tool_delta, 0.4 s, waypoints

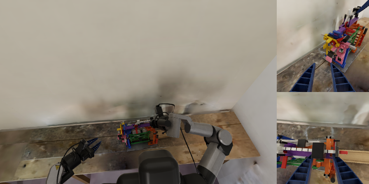R 83 923 498, -29 80 52, 95 18 25, 40. L -297 934 367, 61 32 73, 77 0 -64, 30. Camera 1203, -2 76 65, 100 3 0

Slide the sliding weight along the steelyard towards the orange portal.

R500491501500500499501 L500500500500500500499
